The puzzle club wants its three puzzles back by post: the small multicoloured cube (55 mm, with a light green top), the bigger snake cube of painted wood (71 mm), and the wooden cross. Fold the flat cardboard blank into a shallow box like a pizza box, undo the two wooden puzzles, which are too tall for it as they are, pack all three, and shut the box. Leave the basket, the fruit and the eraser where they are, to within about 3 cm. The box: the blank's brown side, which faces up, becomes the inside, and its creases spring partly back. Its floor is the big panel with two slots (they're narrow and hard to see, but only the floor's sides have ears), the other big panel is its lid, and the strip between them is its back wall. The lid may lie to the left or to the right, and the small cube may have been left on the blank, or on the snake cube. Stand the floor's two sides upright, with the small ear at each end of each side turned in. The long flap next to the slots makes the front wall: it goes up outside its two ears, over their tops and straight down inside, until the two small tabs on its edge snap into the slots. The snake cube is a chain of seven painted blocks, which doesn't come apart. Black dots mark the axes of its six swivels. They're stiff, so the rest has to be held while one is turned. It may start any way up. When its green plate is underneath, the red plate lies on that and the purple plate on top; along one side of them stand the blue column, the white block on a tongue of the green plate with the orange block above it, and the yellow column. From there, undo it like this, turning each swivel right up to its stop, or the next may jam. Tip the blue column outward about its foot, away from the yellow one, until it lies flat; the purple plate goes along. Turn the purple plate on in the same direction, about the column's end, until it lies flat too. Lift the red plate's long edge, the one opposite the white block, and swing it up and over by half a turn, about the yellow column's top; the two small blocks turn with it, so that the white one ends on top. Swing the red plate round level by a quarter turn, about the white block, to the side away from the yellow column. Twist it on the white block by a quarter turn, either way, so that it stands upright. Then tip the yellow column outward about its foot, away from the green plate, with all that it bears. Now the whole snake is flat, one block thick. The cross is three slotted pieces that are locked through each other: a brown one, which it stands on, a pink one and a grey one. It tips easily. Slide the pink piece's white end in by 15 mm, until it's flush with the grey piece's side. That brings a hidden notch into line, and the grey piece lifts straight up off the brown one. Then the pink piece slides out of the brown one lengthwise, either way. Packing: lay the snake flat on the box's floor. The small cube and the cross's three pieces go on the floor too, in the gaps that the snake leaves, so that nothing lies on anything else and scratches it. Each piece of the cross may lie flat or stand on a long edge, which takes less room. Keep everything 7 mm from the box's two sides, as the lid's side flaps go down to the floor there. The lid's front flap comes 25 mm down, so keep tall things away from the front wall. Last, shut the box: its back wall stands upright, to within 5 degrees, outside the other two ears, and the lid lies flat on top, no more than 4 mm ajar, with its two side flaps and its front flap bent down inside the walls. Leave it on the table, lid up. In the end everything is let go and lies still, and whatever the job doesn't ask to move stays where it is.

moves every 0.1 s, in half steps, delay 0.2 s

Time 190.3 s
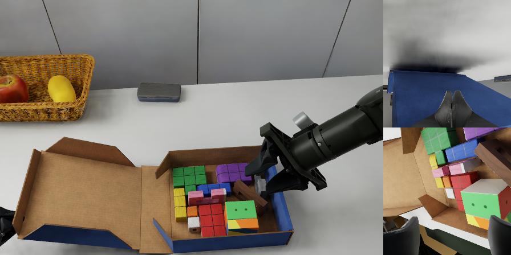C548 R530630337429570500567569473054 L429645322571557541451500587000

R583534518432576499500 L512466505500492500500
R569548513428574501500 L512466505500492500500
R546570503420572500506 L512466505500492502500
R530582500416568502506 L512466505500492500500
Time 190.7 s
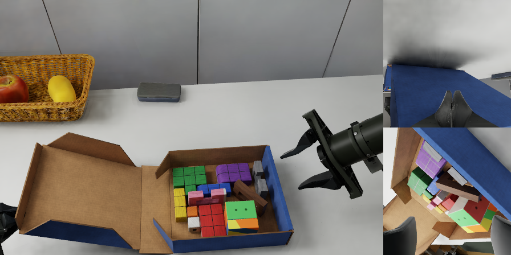C548 R548634342432573508540546421058 L431640322569558543447499585000

R510578499430554499500 L512466505500492500500
R498568500444542496500 L512468505500492500500
R484554501468522498500 L512470505500494500500
R472544502484510499500 L510470505500494500500
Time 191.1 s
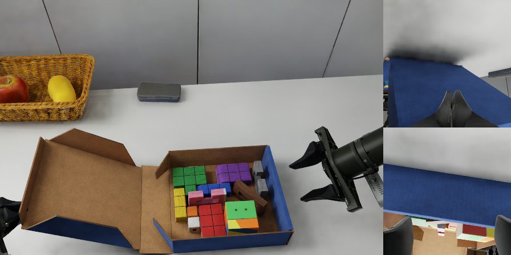C548 R552647341433574500509508401063 L433636323566560545444498583000

R468534504494504500500 L508474503500494500500
R470530506 L508476503500494498500
R481522507 L506484502
R490514505 L504488502
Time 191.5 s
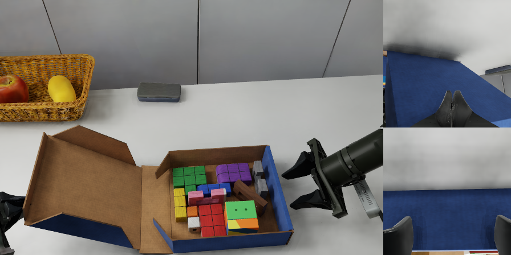C548 R548652340434575497505500400063 L434633323564561547442498582000

R496508504 L502490502
R496506504 L502492502
R496506504 L502492502
R496506504 L502492502
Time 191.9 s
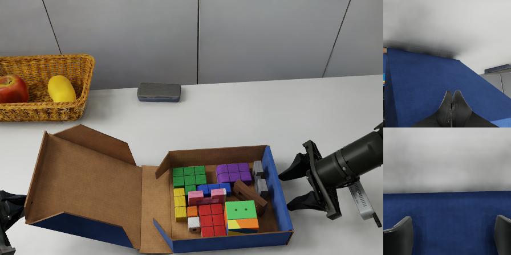C548 R547653340434575498504500400063 L434632323563561547441498581000

R496506502 L500494502
R498504502 L500496502
hold
hold
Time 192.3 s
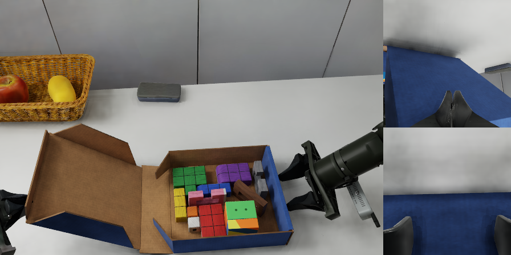C548 R546654341434575497504500400063 L435631323564560547441499581000

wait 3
L510486505500498502500
L521472510500496502500
L549446509502492498500
L574428509504488494500
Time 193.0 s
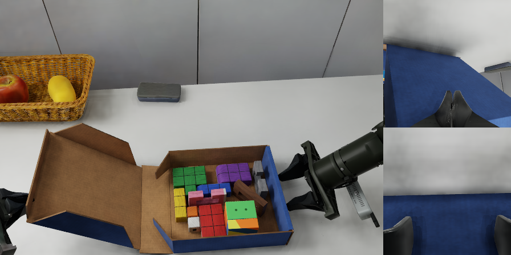C548 R546654341434575497504500400063 L436629324563561548441498581000

L594420499505488488500
L603420491505490484500
L600440499505492488500
L595460511503492492500
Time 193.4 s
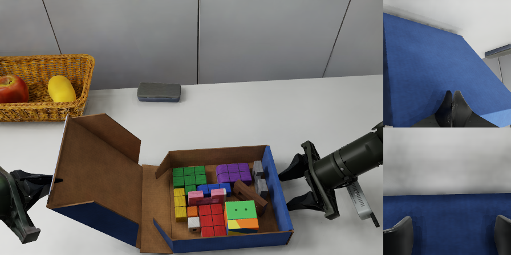C548 R546654341434575497504500400063 L450616324563557553437496578000

L597466515503490492500
L599462513503488488500
L601458517503488486500
L603456523503486484500
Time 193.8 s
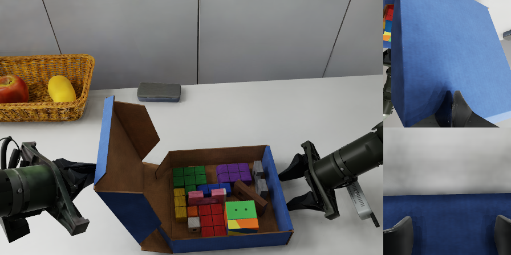C548 R546654341434575497504500400063 L467610324565553554438497578000

L606472527501486492500
L610492530498486500500
L607516523493486508500
L603526515493488512500
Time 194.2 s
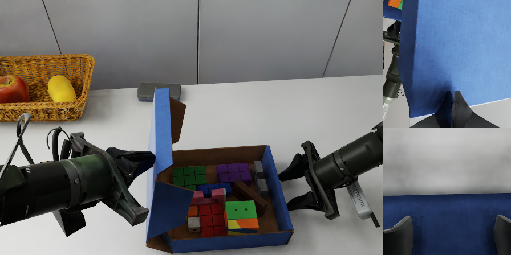C548 R546654341434575497504500400063 L490603325569548555437502578000

L587534514493490514500
L575532515495490512500
L567538515495492512500
L567542513495492512500
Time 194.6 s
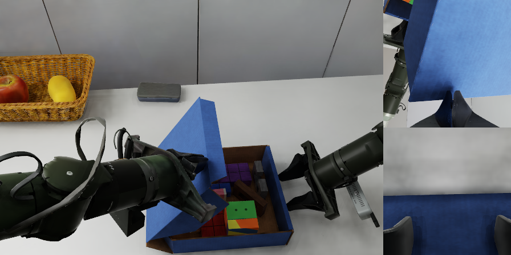C548 R546654341434575497504500400063 L505608326564554554435502576000

L563548514495492514500
L561554514495494514500
L555562514493494514500
L551566512495494514500
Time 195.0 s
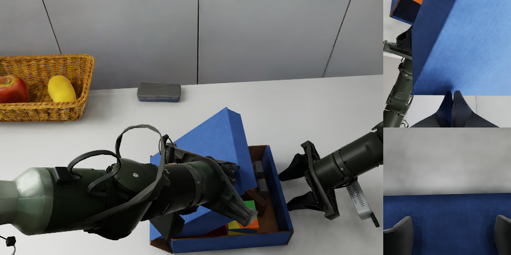C548 R546654341434575497504500400063 L518615326560561552433502574000

L547568511495494514500
L543572511493494512500
L531560512495494510500
L521550512497494508500
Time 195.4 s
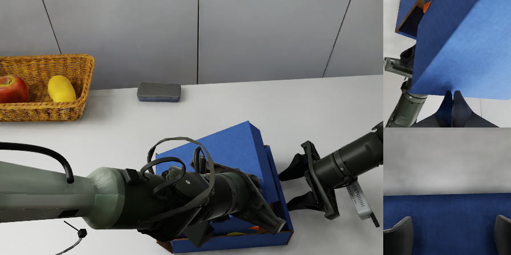C548 R546654341434575497504500400063 L526625327556566550432502573000

L509528511502496506500
L501514510504498506500
L497506510506498506500
L497504510506498504500
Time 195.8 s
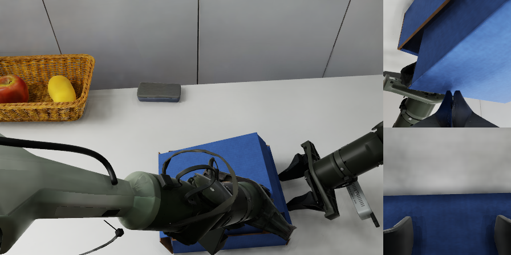C548 R546654341434575497504500400063 L530632327553570548430504571000

L497504510506498504500
L497506510504498504500
L497504508504500504500
L498502506
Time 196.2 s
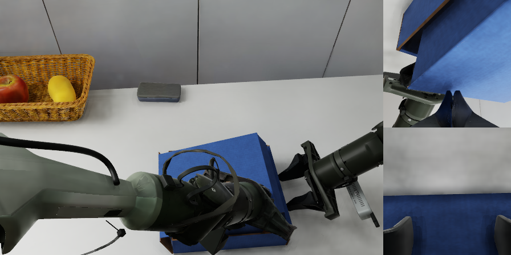C548 R546654341434575497504500400063 L530632327552570549430503571000

hold
hold
hold
L502508502
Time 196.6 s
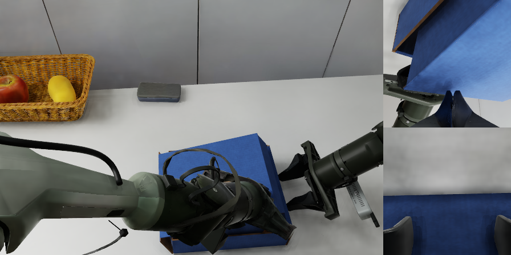C548 R546654341434575497504500400063 L530633328552570550430501571000

L506518502498500502500
L512532501496500504500
L514542501494498506500
L514548501494496506500
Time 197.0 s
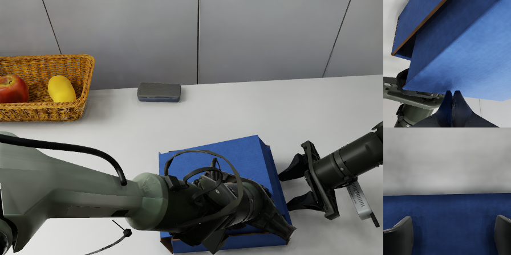C548 R546654341434575497504500400063 L531635328551571549430500572000

L514550499494496506500
L508534497494496504500
L504516496
L502502496
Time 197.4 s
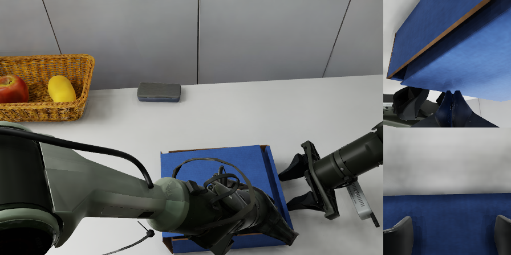C548 R546654341434575497504500400063 L533642329547574548429499571000

L502502496
L492488495500500498500
L484472495502500496500
L470452500510512499500
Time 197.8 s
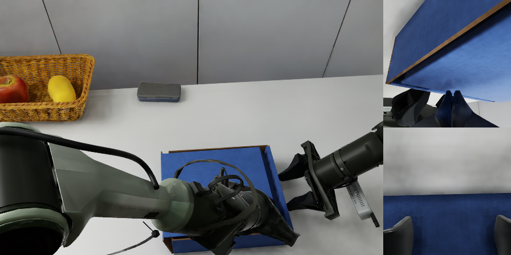C548 R546654341434575497504500400063 L533643329547574548428500570000

L461434509518524501500
L464438524531548514500
L470452534540568525500
L467466536548582537500
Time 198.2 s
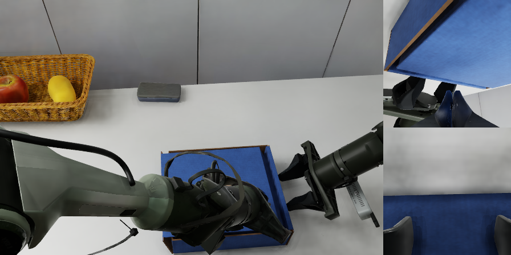C548 R546654341434575497504500400063 L528636330550572549433495574000

L464476532551588544500
L454482525553592546500
L448486520553592548500
L439494514553592550500
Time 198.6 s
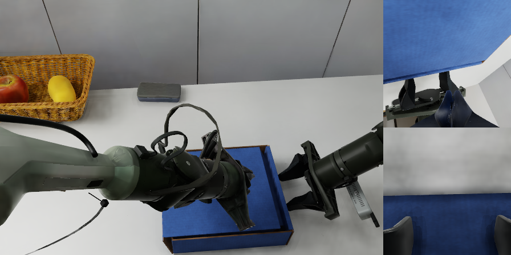C548 R546654341434575497504500400063 L522631338557570543481461590000

L431498509551592552500
L422504503549592551500
L412506500544592553500
L402512493542594555500
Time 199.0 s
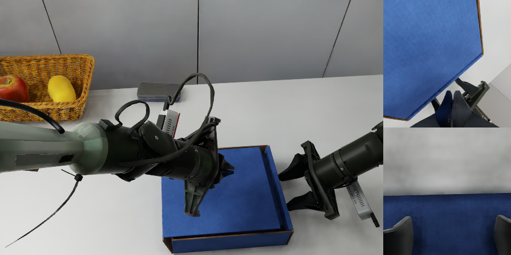C548 R546654341434575497504500400063 L514630341557575534531442575000

L395516489538594555500
L385518480534594555500
L377520475528594554500
L386526472521586550500
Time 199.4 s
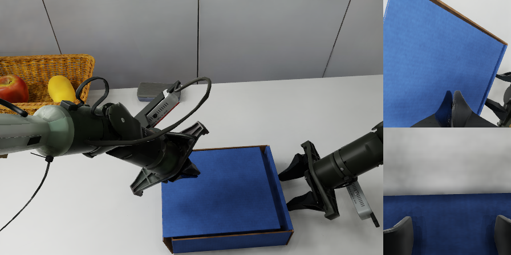C548 R546654341434575497504500400063 L496633342547585524581447526000

L394532473515578545500
L437554478508550531500
L475574484503526518500
L497572490499508510500
